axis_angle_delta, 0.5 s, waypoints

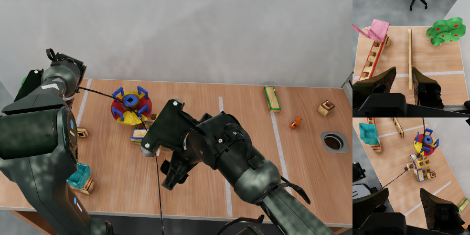R 180 -20 166, 33 27 -91, 87 -46 18, 73. L 299 321 96, 1 46 -89, 100 -2 0, 38. Camera -112 -31 712, 58 3 -81, 6 -100 0

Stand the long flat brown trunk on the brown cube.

right position: 2.2 -7.9 -1.0; rotation: -0.52 -0.53 -0.67 11.3; gripper: 7.3
left position: 1.7 -0.9 -3.6; rotation: 0.93 -0.16 0.32 2.6; gripper: 3.8
